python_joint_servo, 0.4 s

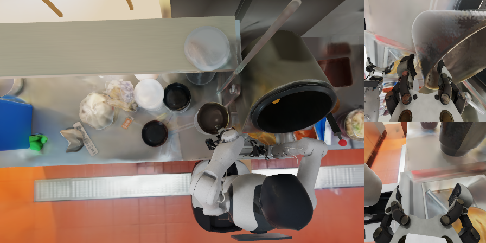R joints -162 76 90 -111 -7 11 -65, 262 -49 73, 12 94 -33, 99 -12 0, 121. L joints 107 74 -122 -116 145 2 49, 390 166 289, 25 14 -96, 83 48 28, 55. Camera 367 400 1579, 7 0 -100, -3 -100 0
right.servo_j([-2.825, 1.325, 1.572, -1.932, -0.114, 0.191, -1.132])
right.gripper.move(0.121)
left.servo_j([1.865, 1.288, -2.123, -2.020, 2.533, 0.036, 0.858])
left.gripper.move(0.055)

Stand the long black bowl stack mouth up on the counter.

left.servo_j([1.870, 1.288, -2.121, -2.023, 2.525, 0.042, 0.860])
